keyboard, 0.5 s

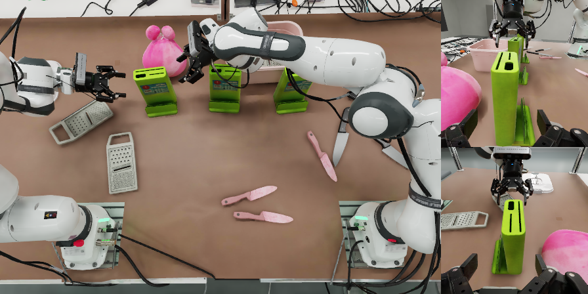R -161 828 577, -79 61 -11, -13 2 99, 84. L -374 879 546, 92 37 12, 14 -2 -99, 83. Camera 1035, -1 95 32, 100 1 0

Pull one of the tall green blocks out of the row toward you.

R> a3 f3 s1 L> d4 f2 w1
